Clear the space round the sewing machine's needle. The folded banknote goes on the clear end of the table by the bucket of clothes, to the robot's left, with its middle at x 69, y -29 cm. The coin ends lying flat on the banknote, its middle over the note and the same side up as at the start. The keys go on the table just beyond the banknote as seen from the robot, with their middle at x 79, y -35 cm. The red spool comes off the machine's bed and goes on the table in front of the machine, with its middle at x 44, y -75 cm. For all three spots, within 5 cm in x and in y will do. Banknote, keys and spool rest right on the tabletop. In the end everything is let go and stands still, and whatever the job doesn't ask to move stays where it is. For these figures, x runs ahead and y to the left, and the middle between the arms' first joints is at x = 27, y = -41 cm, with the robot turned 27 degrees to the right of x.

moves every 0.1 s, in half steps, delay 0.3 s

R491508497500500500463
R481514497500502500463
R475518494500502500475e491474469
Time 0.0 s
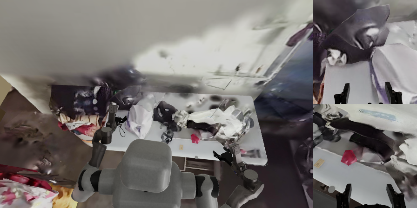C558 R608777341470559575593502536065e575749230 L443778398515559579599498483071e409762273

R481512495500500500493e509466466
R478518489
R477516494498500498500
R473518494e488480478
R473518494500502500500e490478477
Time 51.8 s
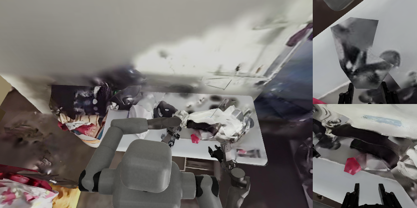C558 R598777346478557579596500527038e582732219 L538800372505599514418495558055e455716347

L439466508500490500490e442440520
L432466515504490501490
L429472514502488502490
L429476512500488500490e440450506
L431476512500488500490e442440504
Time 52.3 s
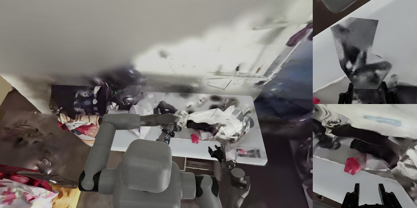C558 R598777346478557579596500527038e582732219 L524793373503599514414496551055e445708350

L451484512502494502490
L453488512502492502490
L441488510500490500490e457458495
L428486516500488500490e448446490
L450488514502492502490
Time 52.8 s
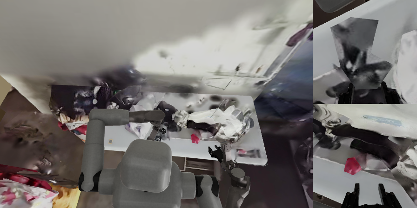C558 R598777346478557579596500527038e582732219 L510788375502599514410496542055e431699351

L451492512502492502490
L441492512500490500490
L426492518500486500490e450468482
L453494512500492500490e476466488
L452494514500492502490
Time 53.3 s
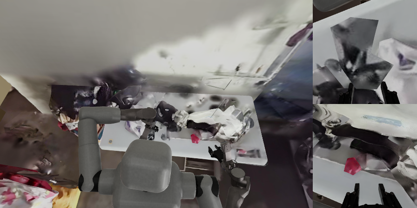C558 R598777346478557579596500527038e582732219 L495786378501599515406496534055e421692349

L440496516500490500490
L426498520500486500490
L453498512500492502490
L456500513500492502490e478486488
L442500518500490500490e471486483
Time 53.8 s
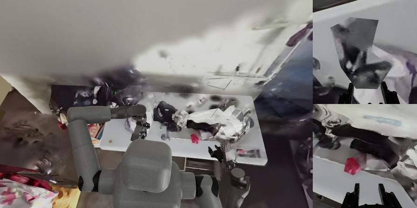C558 R598777346478557579596500527038e582732219 L480784382500599514403496524055e411687345

L425500525500488500490
L454500516500492500490
L454502516500492500490
L443504522500490500490
L426506529500486502490
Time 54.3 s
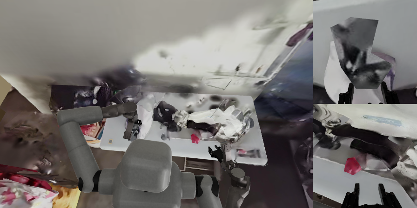C558 R598777346478557579596500527038e582732219 L467784386498599514401496516055e403685340

L454504518500492502490
L455506520500492500490
L445510523500490500490
L426514531500486502490
L456510515498492500490
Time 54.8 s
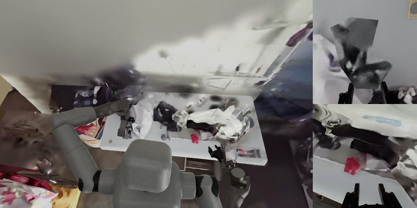C558 R598777346478557579596500527038e582732219 L456785390497599514401496509055e398686337

L456514517500492500490
L447520523500490500490
L430526528498486500490
L456516515498492500490
L458526515500492502490
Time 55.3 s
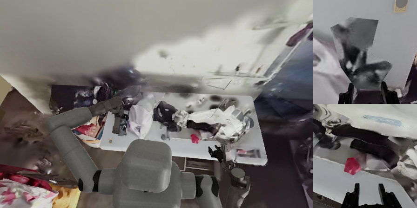C558 R598777346478557579596500527038e582732219 L442788397496599514400496500055e394688334

L459534519500492500490
L454538518498492500490
L464530514498494500490
L479520508
L490520502
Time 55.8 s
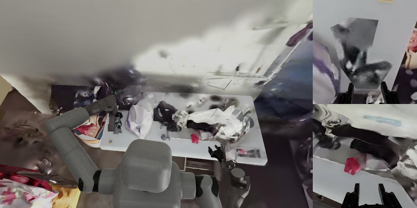C558 R598777346478557579596500527038e582732219 L430795402495599514400496492055e393691334

L496524501
L496526499
L496522501
L496518501
L498516500500498502490
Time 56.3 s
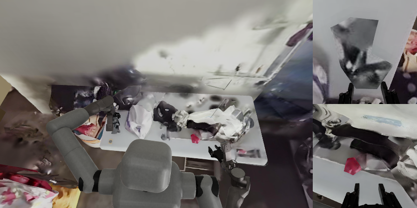C558 R598777346478557579596500527038e582732219 L427800403495599513400496491055e393694334

L500516500
L502518498e500518502
L500514498e500516500
L500508498498500498517
L498504500500500500517
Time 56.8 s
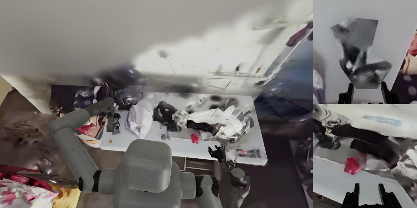C558 R598777346478557579596500527038e582732219 L427803404494599514401495490055e394696335

L500502500500500500514
hold
hold
hold
hold
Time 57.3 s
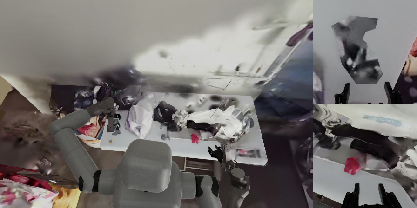C558 R598777346478557579596500527038e582732219 L427804404494599513401496490070e394697335

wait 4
L500478500
L500454498
L500424498
L501410494
L502440500
L503476504
hold
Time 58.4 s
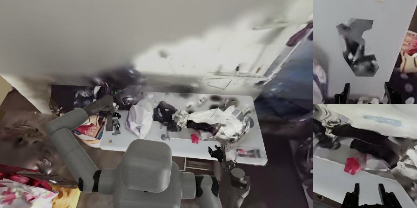C558 R598777346478557579596500527038e582732219 L427792401494599512401495490070e392693333

hold
hold
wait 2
R493508505500508500532
R484514513498514498532
R482510511498508500521
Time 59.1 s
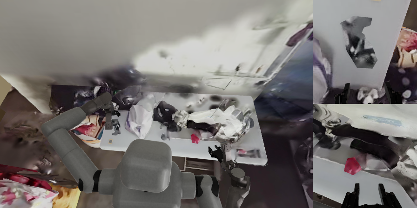C558 R598777346478557579596500527038e581733219 L427789402494599513401496490070e390690331

R480508512498508500505
R484514513496514501500
R474512516496514501500
R475512518498514500500
R480506513500508502500
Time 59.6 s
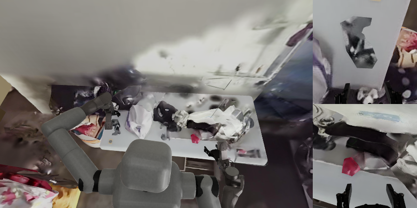C558 R595781348487560579599500516069e578735219 L427789402494599513401496490070e390690331

R482508513498508502500
R482512515496512499500
R475512518496514501500
R475512518496514503500
R478508516498510502500
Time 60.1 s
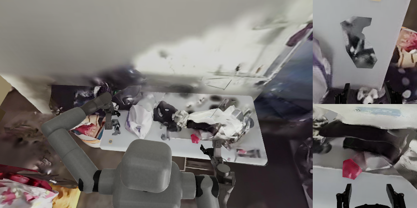C558 R592785351497562578600499505070e574740221 L427789402494599513401496490070e390690331

R478508516498510500500
R480516515498512500500
R482508511498506502500
R489500506e524494500
R498498502e528488497
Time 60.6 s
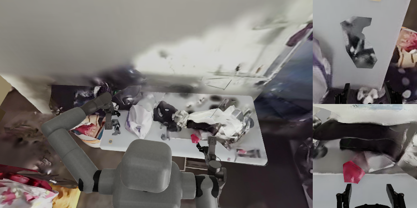C558 R588788354505565576600500493070e572744224 L427789402494599513401496490070e390690331

hold
hold
hold
hold
R491506508502504500500
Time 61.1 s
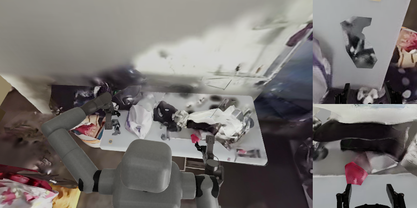C558 R586789355505565576600501493070e573745225 L427789402494599513401496490070e390690331

R484512513504510499500
R482512513502510500500
R482512511502508500500
R484512513502508500500
R484514511502508502500
R488512512502508502500
R489512510500508500500
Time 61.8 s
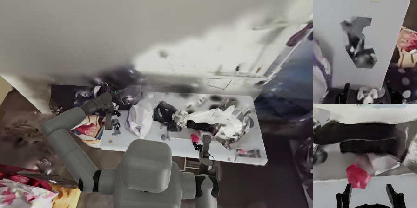C558 R583791358512563577599499485070e569748227 L427789402494599513401496490070e390690331

R489510510500506500500
R489510508502504502500e503506508
R491508508502506500500e507504507
R491508506
R491506506
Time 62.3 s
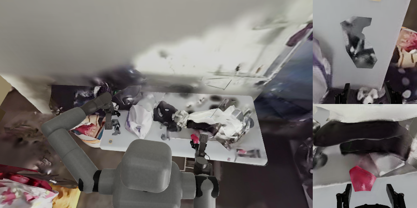C558 R580793360517562577598500479070e565751229 L427789402494599513401496490070e390690331

R497506505500502500500
R499508504
R497508505500504500500
R496508503e511502504
R494508503e515500504
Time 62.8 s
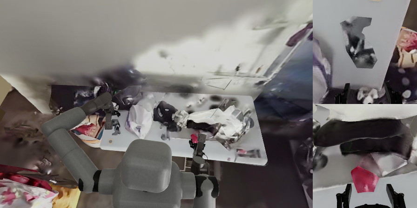C558 R579795361518562576597499477070e566752230 L427789402494599513401496490070e390690331

R497508505502500500500
R497508505
R496508503500504500500
R496508503
R495508505e509504507
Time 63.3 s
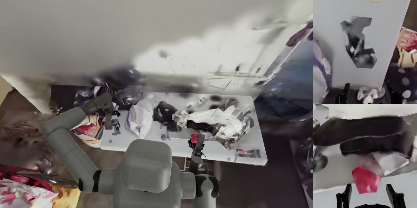C558 R578797362520561577597500475070e566752231 L427789402494599513401496490070e390690331

R499508504e513502506
R498504502
hold
hold
hold
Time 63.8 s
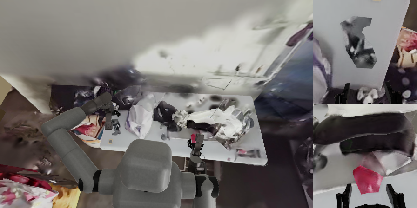C558 R577798362521561576596500474070e567753232 L427789402494599513401496490070e390690331

R500504502
R501508504
R501508504
R501506504
R501506504
R501508504
R501508506
